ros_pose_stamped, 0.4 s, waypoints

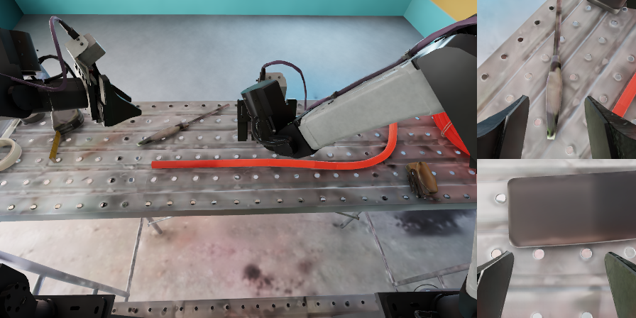R 431 -55 47, 86 1 -52, 2 -100 1, 86. L 409 258 147, 58 -74 -34, -78 -62 1, 52. Camera -7 24 511, 58 -2 -81, -1 -100 2
right_pose: {position: {x: 0.4309, y: -0.0554, z: 0.0466}, orientation: {x: 0.870, y: 0.010, z: 0.492, w: 0.002}}
right_gripper: {position: 0.0865}
left_pose: {position: {x: 0.4086, y: 0.2580, z: 0.1472}, orientation: {x: 0.739, y: -0.354, z: 0.514, w: 0.255}}
left_gripper: {position: 0.0521}

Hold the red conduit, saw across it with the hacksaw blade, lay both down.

right_pose: {position: {x: 0.4315, y: -0.0572, z: 0.0177}, orientation: {x: 0.873, y: 0.009, z: 0.488, w: 0.005}}
right_gripper: {position: 0.0870}
left_pose: {position: {x: 0.4087, y: 0.2580, z: 0.1472}, orientation: {x: 0.739, y: -0.354, z: 0.514, w: 0.254}}
left_gripper: {position: 0.0519}
